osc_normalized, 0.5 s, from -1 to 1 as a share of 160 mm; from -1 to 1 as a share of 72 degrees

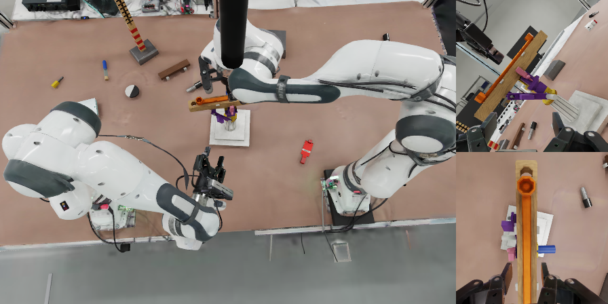R 299 -23 342, 6 -2 -100, 99 14 6, 40. L 103 46 239, 95 -29 -11, -26 -59 -77, 74. Camera -177 11 1164, 29 -1 -96, -6 -100 0

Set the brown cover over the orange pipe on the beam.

[-0.182, -0.068, 0.198, -0.157, -0.208, 0.302, 0.04, 0.326, 0.642, -0.354, 0.197, 0.095, 0.150, -0.77]
